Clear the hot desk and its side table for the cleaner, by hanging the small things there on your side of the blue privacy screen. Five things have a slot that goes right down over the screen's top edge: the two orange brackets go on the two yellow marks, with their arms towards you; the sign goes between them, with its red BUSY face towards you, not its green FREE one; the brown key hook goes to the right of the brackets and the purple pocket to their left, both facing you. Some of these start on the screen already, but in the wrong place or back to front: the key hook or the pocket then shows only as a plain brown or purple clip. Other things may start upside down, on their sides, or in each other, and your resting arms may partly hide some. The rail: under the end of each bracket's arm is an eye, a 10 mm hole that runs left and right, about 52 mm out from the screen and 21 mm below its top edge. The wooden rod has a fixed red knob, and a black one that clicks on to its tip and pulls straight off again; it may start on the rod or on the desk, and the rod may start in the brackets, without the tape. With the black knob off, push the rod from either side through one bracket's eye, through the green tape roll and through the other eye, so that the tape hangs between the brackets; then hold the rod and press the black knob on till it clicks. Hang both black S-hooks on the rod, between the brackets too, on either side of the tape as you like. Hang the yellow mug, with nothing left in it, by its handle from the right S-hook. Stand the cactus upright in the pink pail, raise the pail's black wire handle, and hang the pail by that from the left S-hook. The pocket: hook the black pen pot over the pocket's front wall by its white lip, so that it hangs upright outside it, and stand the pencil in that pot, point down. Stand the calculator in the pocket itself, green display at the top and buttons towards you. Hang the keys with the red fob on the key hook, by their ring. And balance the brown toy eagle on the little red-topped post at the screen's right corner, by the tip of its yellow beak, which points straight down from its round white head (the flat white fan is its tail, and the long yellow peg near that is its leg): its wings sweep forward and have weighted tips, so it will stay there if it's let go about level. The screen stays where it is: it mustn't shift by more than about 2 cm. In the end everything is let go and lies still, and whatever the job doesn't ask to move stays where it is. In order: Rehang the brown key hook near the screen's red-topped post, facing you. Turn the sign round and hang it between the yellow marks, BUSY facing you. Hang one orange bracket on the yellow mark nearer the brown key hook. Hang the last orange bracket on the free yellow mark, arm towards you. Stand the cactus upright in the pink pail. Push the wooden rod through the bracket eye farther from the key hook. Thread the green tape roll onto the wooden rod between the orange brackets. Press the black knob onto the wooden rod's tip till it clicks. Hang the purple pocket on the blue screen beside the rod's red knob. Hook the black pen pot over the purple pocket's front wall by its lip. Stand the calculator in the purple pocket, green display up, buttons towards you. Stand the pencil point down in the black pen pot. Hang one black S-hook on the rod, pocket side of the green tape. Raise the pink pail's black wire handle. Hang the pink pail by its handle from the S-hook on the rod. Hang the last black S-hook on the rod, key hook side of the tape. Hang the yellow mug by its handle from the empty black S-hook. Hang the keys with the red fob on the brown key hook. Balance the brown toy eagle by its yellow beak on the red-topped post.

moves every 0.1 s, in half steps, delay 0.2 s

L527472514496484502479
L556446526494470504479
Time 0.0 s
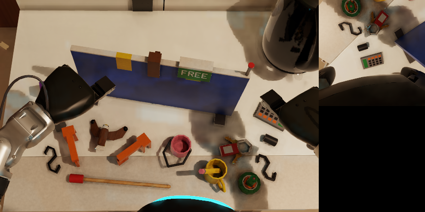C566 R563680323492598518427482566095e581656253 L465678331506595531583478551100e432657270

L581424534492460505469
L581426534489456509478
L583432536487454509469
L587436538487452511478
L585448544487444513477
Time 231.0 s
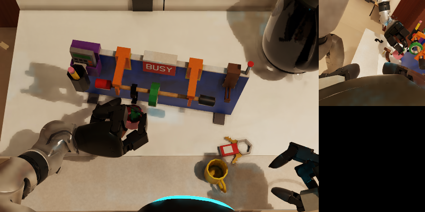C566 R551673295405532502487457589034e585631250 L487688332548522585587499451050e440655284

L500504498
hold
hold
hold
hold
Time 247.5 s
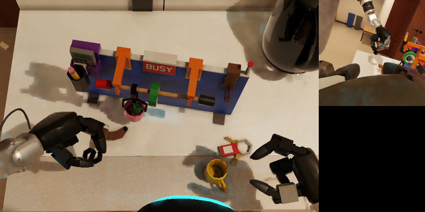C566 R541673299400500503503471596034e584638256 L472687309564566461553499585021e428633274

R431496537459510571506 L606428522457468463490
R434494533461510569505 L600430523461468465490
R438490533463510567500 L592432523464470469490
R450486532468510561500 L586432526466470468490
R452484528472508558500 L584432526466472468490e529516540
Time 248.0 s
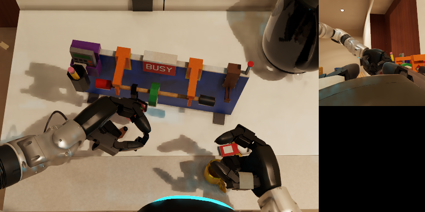C566 R525673307414453519517508598034e579651265 L494673314588534466530517594021e431632280

R462484523476506550500 L572440523470476472490e527520534
R467482520479506544500 L558444522476478476490
R481484511488504527500 L533458516491488485490
R488486505497500514500e494514494 L515472509497494490490
R494488498502498506500e499506492 L506480504504500496490
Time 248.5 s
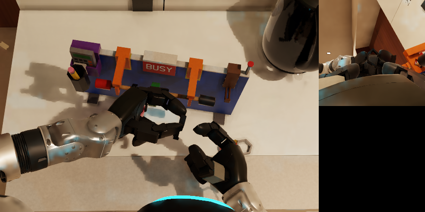C566 R516672313439431538516536592035e573660269 L510663319598509480515537592021e437635287

R492488499504496504500 L508482501506502496490
R492486497506496504500 L506482502506502496490
R492486497506496504500 L506482502506502496490
R492488497504496502500 L506486502
R494492498 L504490502
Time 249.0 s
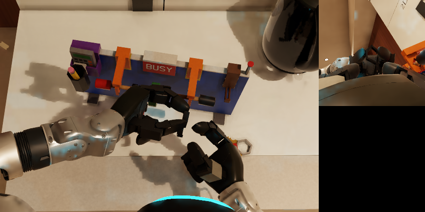C566 R516672313440430539516537591035e572661269 L510662319598509481515537592021e437635288

R496494498 L502494500
hold
hold
hold
hold
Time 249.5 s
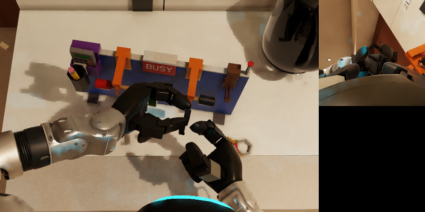C566 R515670312440429537515536592035e572661269 L511660319598508481515535592021e437635288

R492500505506502500500
R487498509510502499500
R485498513512502499500
R493498513510504497500
R491498511506504498500
R491496511
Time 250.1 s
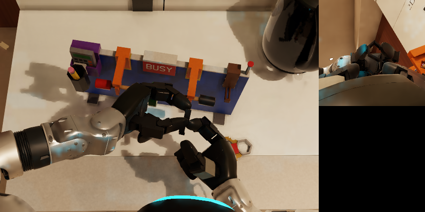C566 R513670314440427534515531594035e570663271 L511660319598507481516535592021e437635288

R489496511
R493498509
R496500504500500500474e500506494
R500500502500500500474e501506492
R500500502500500500482
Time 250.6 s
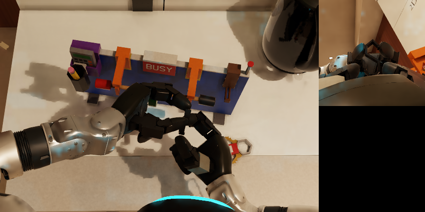C566 R511669315441427533516530594032e568663272 L511660319598508481516535592021e437635288

R502502502500500500493
R502502502500500500493
R502502500500500500493
hold
hold
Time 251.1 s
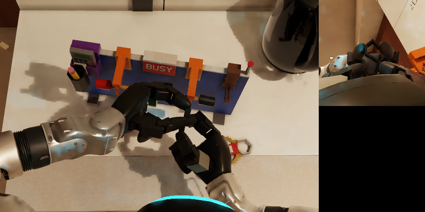C566 R511669316440427533516530594021e568664271 L511660319598507481515535592021e437635288

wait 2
L500500500500500500520
L500502500500500500520
L500500500500498500512
L500500500500498500510
L502500500500500500508
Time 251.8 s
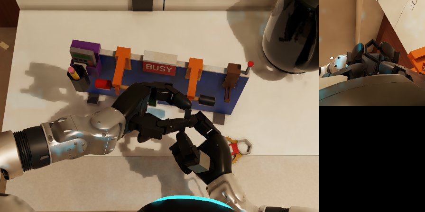C566 R511669315440427533516530594021e568664271 L511660319598507481516535592027e437635288

L502500498500500500507
L500500500500500500506
L500500500500500500505
L484500503500500500505
L468498506500500500505
L458498505502502502500
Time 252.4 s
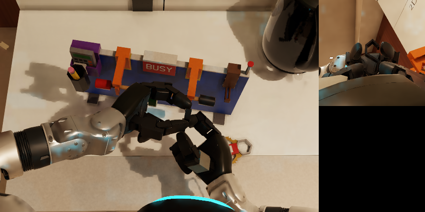C566 R511669315440427533516530594021e568664271 L510660320598508481515535593030e436634287

L454500505506502504500
L442506500525504510500
L427512493543506515500
R478518476486498497490 L418520478555510518496
R458536453474496496490 L417526462560514520500
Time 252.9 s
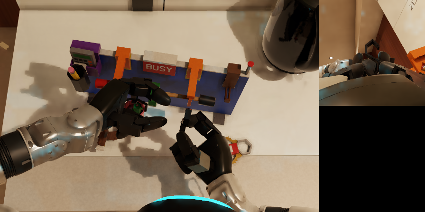C566 R511669316440427533516530594021e568664271 L500660321598512482514528595030e432632281

R459534485474492496490 L418534450558514520500
R475526536478492498490 L419536442558514520500
R494524561482496495490 L417538436560516520500
R502518556486498497490e496502502 L409542435564514519500
R503510538492498499490e497510492 L421534442555514516500
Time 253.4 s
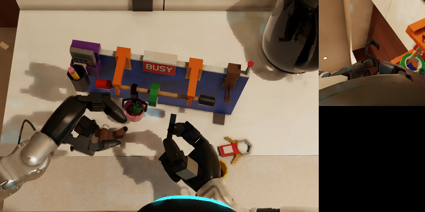C566 R505675317437435544514545588021e566665272 L478667312593534486520485597030e426630267

R502502528 L434528451543512515500
R500498522 L462518471523508508500
R501500518 L481512483506504506500
R499500518498500502490e495510492 L491508493
R501498520e495512490 L493508492
